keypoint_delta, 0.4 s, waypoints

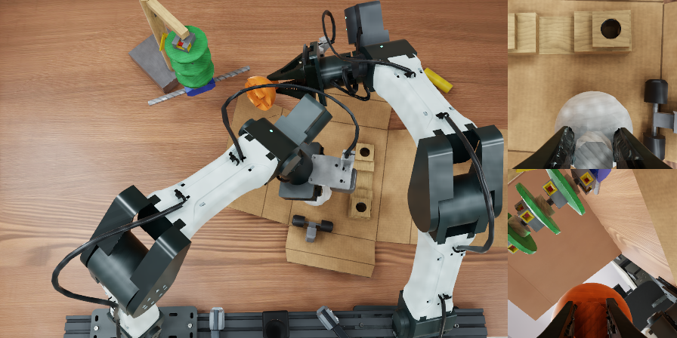R 5 708 405, -97 25 -4, 23 80 -55, 22. L 84 800 237, 45 89 -4, -17 4 -98, 21. Camera 890, -4 95 32, 100 5 0

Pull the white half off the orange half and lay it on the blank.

R500500500505517488495482512 L504530498497501514490503472
